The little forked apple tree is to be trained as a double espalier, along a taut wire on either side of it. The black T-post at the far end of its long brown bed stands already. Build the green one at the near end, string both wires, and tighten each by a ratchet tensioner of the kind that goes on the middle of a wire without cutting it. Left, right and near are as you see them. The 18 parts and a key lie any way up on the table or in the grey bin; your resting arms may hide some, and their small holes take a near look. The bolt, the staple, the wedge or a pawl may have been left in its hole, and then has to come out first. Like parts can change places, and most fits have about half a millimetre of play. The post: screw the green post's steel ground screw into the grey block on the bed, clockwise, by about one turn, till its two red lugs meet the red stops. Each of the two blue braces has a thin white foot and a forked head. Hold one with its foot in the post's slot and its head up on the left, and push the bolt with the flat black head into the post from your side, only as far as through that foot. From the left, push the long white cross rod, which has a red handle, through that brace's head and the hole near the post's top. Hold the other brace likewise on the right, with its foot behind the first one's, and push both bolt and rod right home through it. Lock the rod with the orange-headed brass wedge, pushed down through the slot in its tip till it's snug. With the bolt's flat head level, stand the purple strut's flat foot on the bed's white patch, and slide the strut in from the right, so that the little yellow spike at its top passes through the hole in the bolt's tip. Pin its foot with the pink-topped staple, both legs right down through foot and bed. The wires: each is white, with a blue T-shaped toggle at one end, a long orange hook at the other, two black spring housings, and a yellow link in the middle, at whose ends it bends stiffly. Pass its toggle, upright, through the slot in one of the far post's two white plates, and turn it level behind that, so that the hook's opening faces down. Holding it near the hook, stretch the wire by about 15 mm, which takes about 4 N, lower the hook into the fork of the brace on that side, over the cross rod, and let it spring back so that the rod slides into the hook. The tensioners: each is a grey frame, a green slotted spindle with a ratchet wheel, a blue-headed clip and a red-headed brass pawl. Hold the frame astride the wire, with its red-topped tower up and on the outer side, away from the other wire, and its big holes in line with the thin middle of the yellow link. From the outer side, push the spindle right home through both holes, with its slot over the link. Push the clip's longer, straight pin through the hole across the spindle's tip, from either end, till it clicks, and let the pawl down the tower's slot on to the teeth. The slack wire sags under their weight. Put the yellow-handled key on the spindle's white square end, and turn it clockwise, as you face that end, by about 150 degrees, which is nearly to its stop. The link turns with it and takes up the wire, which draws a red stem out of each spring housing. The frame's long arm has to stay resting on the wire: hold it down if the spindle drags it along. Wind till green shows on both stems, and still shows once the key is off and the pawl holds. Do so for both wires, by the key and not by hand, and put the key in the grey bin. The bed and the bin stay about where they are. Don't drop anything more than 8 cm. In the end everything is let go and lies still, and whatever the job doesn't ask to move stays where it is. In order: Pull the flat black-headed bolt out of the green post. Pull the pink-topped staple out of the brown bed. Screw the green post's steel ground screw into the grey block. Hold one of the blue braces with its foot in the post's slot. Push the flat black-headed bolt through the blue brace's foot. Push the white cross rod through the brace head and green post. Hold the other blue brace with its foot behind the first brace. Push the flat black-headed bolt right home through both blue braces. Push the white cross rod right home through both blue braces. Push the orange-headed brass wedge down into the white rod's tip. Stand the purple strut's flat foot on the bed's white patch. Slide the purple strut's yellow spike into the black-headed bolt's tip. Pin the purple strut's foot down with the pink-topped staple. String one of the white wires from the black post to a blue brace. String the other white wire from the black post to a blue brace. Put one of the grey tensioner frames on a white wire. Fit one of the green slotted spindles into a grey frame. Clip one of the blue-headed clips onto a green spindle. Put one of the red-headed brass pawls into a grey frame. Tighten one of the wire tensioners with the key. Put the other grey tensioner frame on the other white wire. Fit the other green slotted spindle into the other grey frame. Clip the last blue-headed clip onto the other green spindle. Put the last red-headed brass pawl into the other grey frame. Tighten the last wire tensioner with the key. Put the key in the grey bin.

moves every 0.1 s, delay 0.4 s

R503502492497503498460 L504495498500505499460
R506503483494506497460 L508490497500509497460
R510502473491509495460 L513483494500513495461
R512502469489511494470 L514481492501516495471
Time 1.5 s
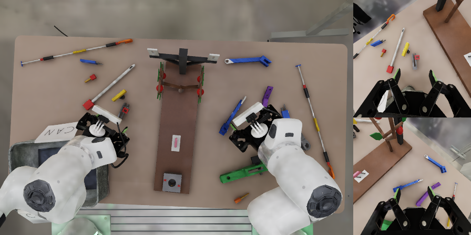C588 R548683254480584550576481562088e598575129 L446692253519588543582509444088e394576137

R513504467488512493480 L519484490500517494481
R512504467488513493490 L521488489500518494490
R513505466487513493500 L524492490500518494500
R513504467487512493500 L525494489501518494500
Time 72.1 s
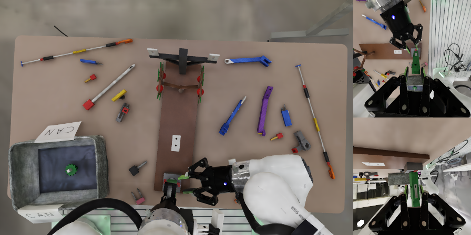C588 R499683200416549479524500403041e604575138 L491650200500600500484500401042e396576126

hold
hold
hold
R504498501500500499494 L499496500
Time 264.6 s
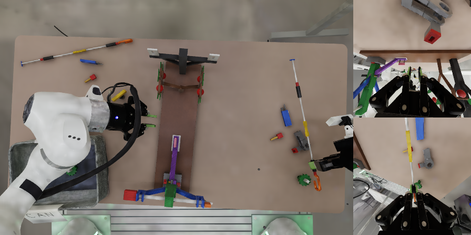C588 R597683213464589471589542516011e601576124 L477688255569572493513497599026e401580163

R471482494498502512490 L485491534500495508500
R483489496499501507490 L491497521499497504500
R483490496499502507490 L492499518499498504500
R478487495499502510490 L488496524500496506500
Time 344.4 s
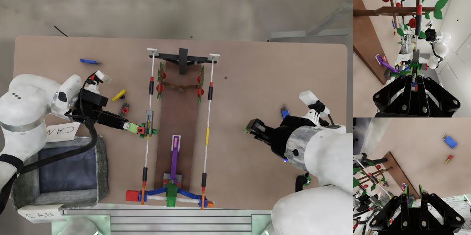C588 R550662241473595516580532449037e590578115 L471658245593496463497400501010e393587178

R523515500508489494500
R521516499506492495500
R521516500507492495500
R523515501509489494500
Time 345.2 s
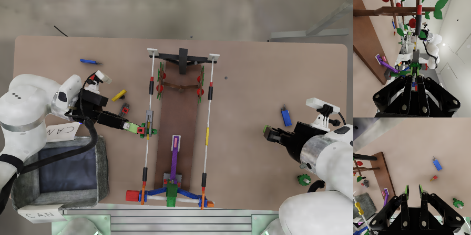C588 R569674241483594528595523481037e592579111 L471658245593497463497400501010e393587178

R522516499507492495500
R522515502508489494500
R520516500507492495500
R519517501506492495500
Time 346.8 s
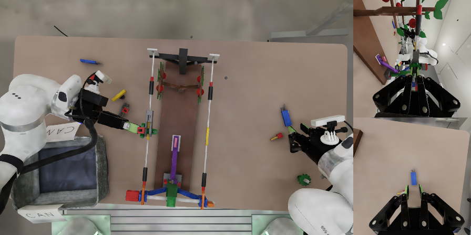C588 R594696243489587548597500524037e604576122 L471658245593496463497400501010e393587178

R500502503
hold
hold
hold
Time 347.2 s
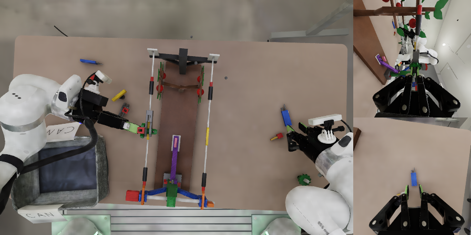C588 R594699244489587548597499524037e604576124 L471658245593496463497400501010e393587178

hold
R499507504
R498515508
R498522512
R498522514
R498514511
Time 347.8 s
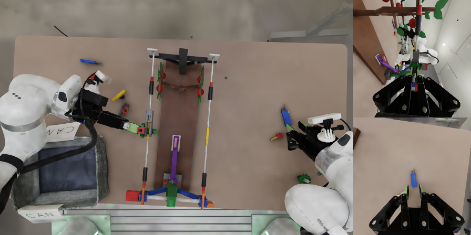C588 R593700245488587549597500524037e605576130 L471658245593496463497400501010e393587178

R499509507
R500504504500500500463
R501501502500500500463
R501500502500501500466
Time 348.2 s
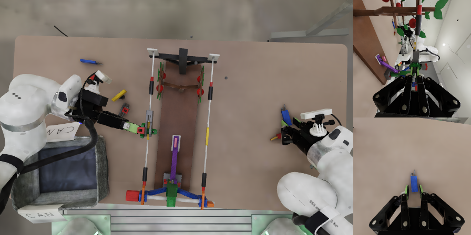C588 R593707248489587548597499524037e607576140 L471658245593496463497400501010e393587178

R501500501500500500476
R500500501500500499478
R500500501500500499478
R500500501500500500478
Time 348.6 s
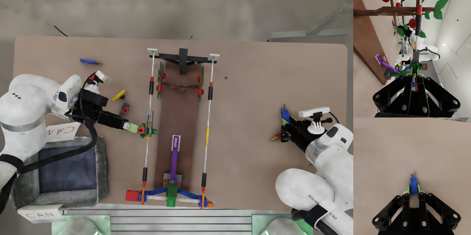C588 R593708249488587549597500523022e609576143 L471658245593496463497400501010e393587178

hold
hold
hold
hold
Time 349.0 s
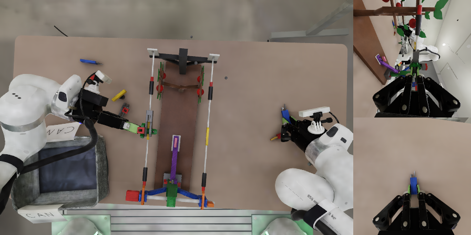C588 R593708249489587549597499524022e608576143 L471658245593496463497400501010e393587178

R500495499
R500490499
R500484500
R500481500
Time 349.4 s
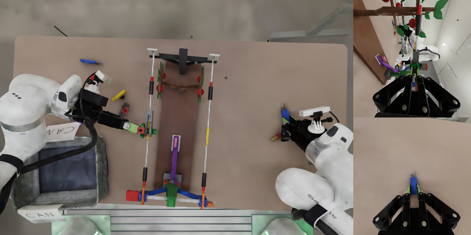C588 R593708249489587549597499524022e608576142 L471658245593496463497400501010e393587178

R500480500
R500481499
R500490499
R499497499e493500496
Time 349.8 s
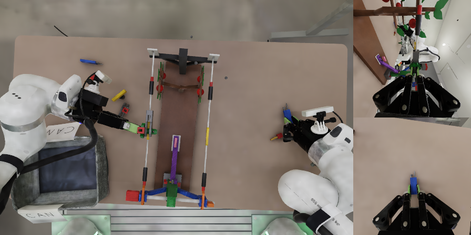C588 R593702250489587549597499524022e606576137 L471658245593496463497400501010e393587178

R499502500e494500502
hold
hold
hold
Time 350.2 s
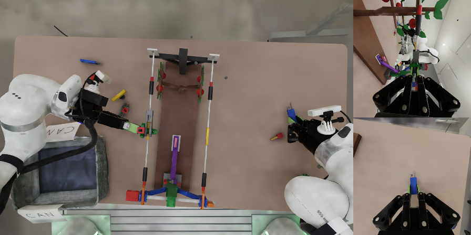C588 R593697249488587549597500524022e603575130 L471658245593496463497400501010e393587178

hold
hold
hold
hold
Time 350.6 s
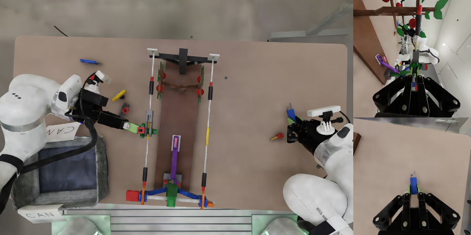C588 R593698249489587549597499524022e602575130 L471658245593496463497400501010e393587178

hold
R493492499498503502490
R487485498495507504490
R479475497491509507490
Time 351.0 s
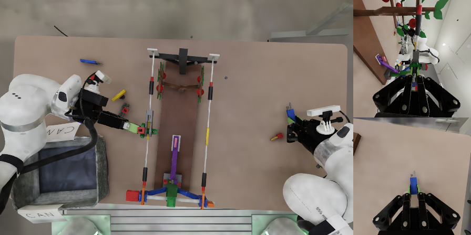C588 R593698249488587549597500524022e601575130 L471658245593496463497400501010e393587178

R477472496489510508490
R476470497488511509490
R475471497488512508490
R475471496489512508490
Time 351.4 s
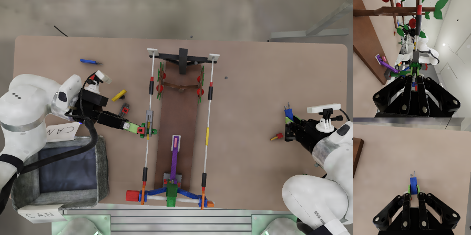C588 R586691249486589542599510513022e598576125 L471658245593496463497400501010e393587178

R475471496489512508490
R476471496489512509490
R475471496488512509490
R475471497488512509490
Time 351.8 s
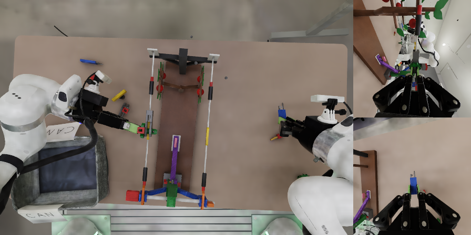C588 R576680249480593532597523495022e595576120 L471658245593496463497400501010e393587178

R475471497488511509490
R475472498489512509490
R475472497489512509490
R474472497489512508490
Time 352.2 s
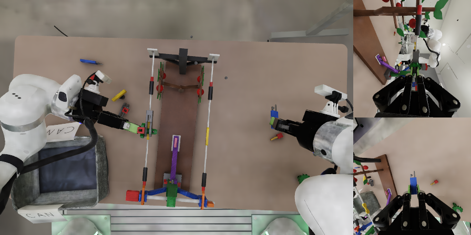C588 R565668247471593521590534474022e594577119 L471658245593496463497400501010e393587178

R473472497488512509490
R473473498488512509490
R471475498488511509490
R469477497489511508490
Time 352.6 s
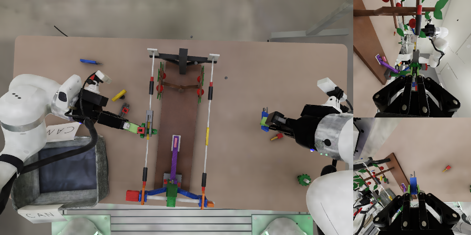C588 R554656247460591513578541452022e594576121 L471658245593496463497400501010e393587178

R467479497489512509490
R467483497489512509490
R467486497489511508490
R479493498493507505490
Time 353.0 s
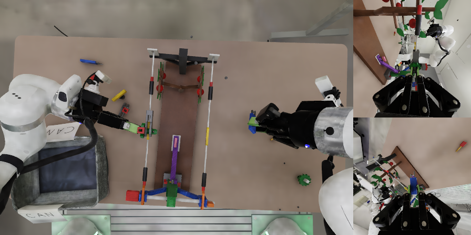C588 R540644246448585505560541431022e594576124 L471658245593496463497400501010e393587178

R478494498493507505490
R473493498491510507490
R475494498494507505490
R476497499494508505490
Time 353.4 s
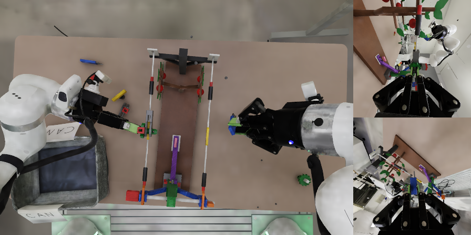C588 R529639245440580502546538420022e593576127 L471658245593496463497400501010e393587178

R472496498491511507490
R476498498493507506490
R475501499494507504490
R472498499491510507490
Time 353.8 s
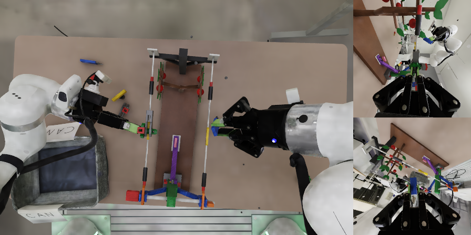C588 R519636245433574502533532411022e593576128 L471658245593496463497400501010e393587178

R475498498494508506490
R476500498494508505490
R473498499491510506490
R474499498493507505490
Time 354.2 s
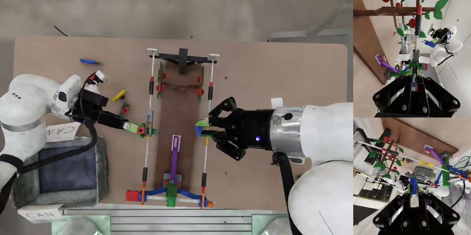C588 R507634245425566503518524405022e592575129 L471658245593496463497400501010e393587178

R476502499494507505490
R478499500493508506490
R475500498494508506490
R480505498495506503490
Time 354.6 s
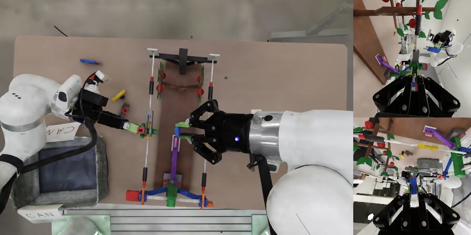C588 R495634244421560505505515401021e591576131 L471658245593496463497400501010e393587178

R486504499496505503490
R490504500497503502490
R490504500498503502490
R492503500498503501490
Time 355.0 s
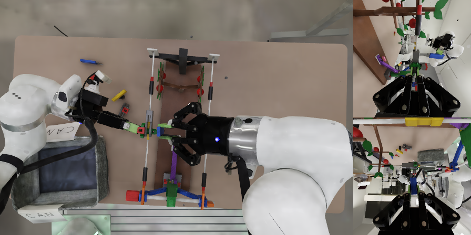C588 R486634244416554508494506400021e590576133 L471658245593496463497400501010e393587178

R495502500
R497504499
R498506500
R497508500
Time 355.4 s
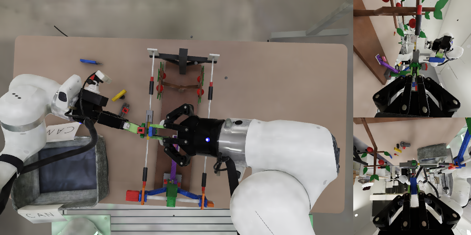C588 R483635244415552510490502401021e590576134 L471658245593496463497400501010e393587178

R498507500
R499503500
hold
hold
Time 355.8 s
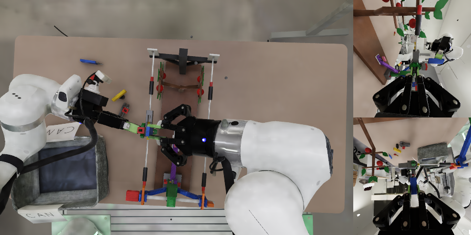C588 R481637244415552510489502401021e589576135 L471658245593496463497400501010e393587178

hold
R501504500501501502490
R501507500501501503490
R501506499
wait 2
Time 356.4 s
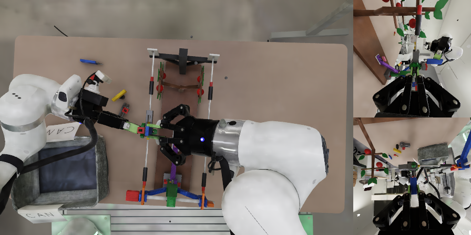C588 R481638244415551511489502401021e589576136 L471658245593496463497400501010e393587178

hold
hold
hold
R502502500500500501490
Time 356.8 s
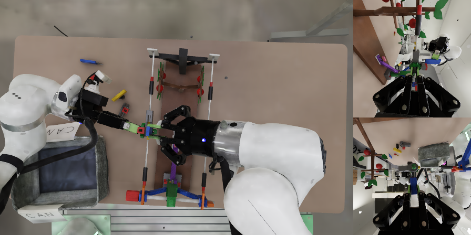C588 R481639244414549511488502401021e589576136 L471658245593496463497400501010e393587178

R502504500499501501490
R501506500
R499506500
R499506500
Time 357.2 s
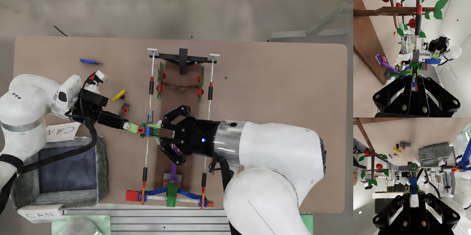C588 R481640244414549511488502401021e589576136 L471658245593496463497400501010e393587178

R499507500
R499505500
R499502500
hold
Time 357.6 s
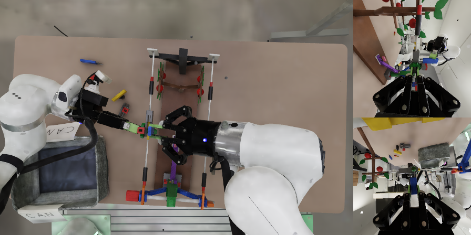C588 R482642244414549512487501401021e589576136 L471658245593496463497400501010e393587178

hold
R499503500
R499506500
R499508500
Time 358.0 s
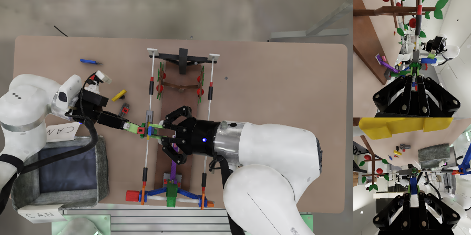C588 R482643244414549512487501401022e589576137 L471658245593497463497400501010e393587178

R499509500
R499505500
R500505500
R500507500
R500507500
R499504500
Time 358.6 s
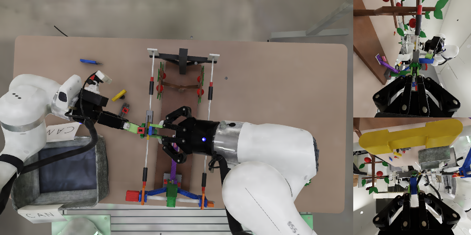C588 R482646244414549512487501401022e589576138 L471658245593497463497400501010e393587178

hold
hold
hold
hold
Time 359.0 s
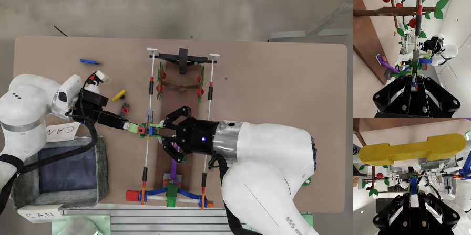C588 R482647244413549512487501401022e589576139 L471658245593497463497400501010e393587178

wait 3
R500501500500500500514
R500501500500500500513
R500501500500500500513
R501499501500500500507
R501496501 L500503500
R501498499 L500503499
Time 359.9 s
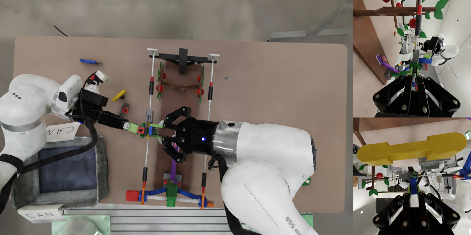C588 R481648244414549512488501401028e589576139 L471658245593496463496400501010e393587178

L500502499
hold
hold
hold
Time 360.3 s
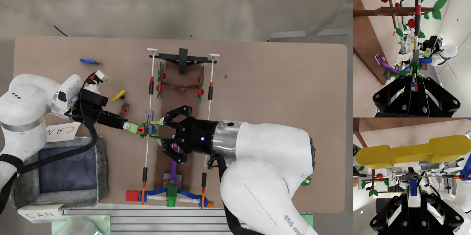C588 R481648244413549512487502401035e589576139 L471658245593496463496400501010e393587178

hold
R505497500
R509494499
R515490498
R517490497
R515492498
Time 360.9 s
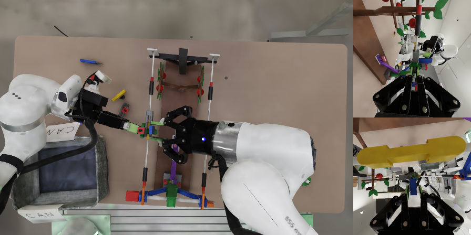C588 R482647244414549512487501401035e589576138 L471658245593496463497400501010e393587178

R511495499501499500500
R513496504507495498500
R518496508513492497500
R521495512515490497500
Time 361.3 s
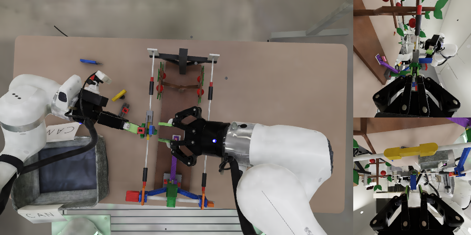C588 R488643243414549512487501401035e591576134 L471658245593496463497400501010e393587178

R520496512515489498500
R519498513514489497500
R518498514514489497500
R518500513515488497500
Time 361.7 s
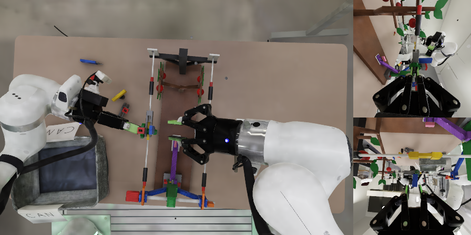C588 R497641246415551511500520402035e592575132 L471658245593496463497400501010e393587178

R519500513515488498500
R521503512514489498500
R521505511514489498500
R520507509514488498500
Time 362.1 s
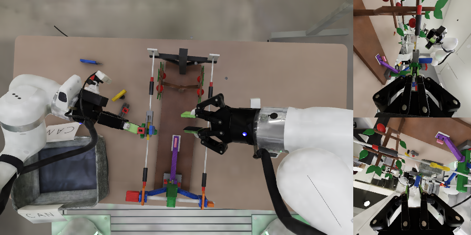C588 R504641250416553508516538409035e593575134 L471658245593496463497400501010e393587178

R520508508514488498500
R520509508514488498500
R520510507514488498500
R520511506514487499500
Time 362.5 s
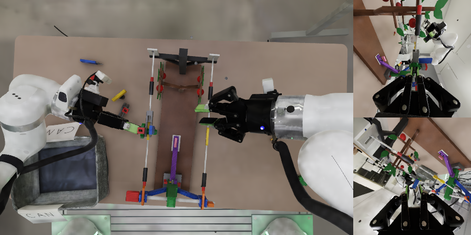C588 R513643253417555505532555423035e594575137 L471658245593496463497400501010e393587178

R521512506514487499500
R520513505514487500500
R519512504514488499500
R520512504514487500500
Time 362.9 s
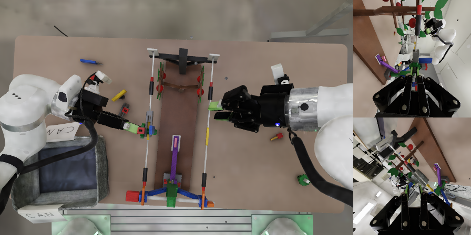C588 R522647255418558502547568444035e595576141 L471658245593496463497400501010e393587178

R521512503514487499500
R521513503513487500500
R521512502513487500500
R521512501513487501500
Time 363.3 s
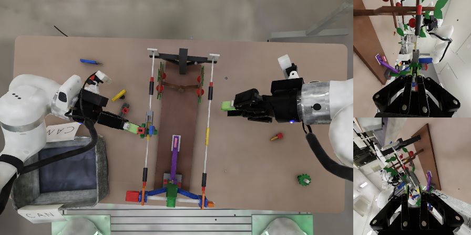C588 R532653256419559499557577472035e596576144 L471658245593496463497400501010e393587178

R522512502513487501500
R521512501513487501500
R521512500514486501500
R522511499514486501500
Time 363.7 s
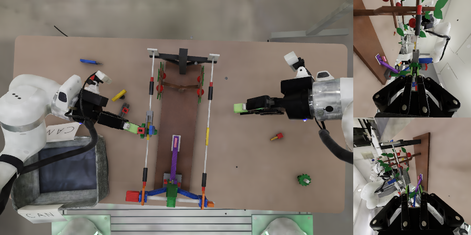C588 R540657256420560495560580496035e597576147 L471658245593496463497400501010e393587178

R522511498513487501500
R522512498512487502500
R521513498512486502500
R522514498513486503500
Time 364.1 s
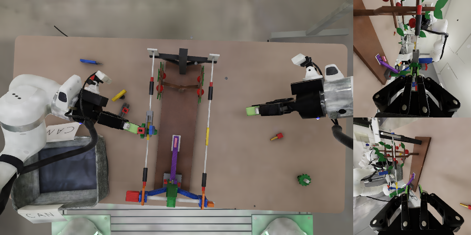C588 R551662255422561491557577527035e599577150 L471658245593496463497400501010e393587178

R521513499513486503500
R521513497513486503500
R521514497512486503500
R521514497512487504500
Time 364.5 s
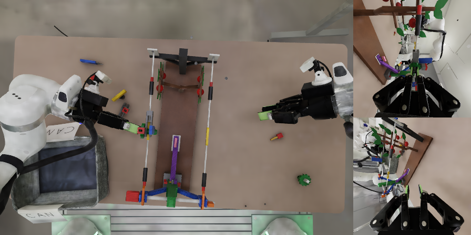C588 R559667253422562487549572549035e601577152 L471658245593496463497400501010e393587178

R521515497512487504500
R521515497513486504500
R520515497513486504500
R520515497512487505500
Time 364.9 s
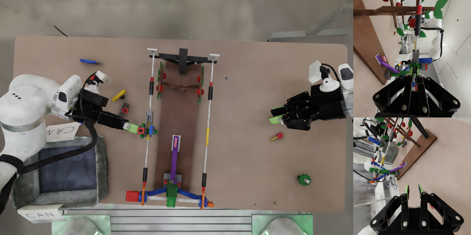C588 R568673251423561483534562570035e602578156 L471658245593496463497400501010e393587178

R520516496512487506500
R520516496512486506500
R520517496512486506500
R520517496512487506500
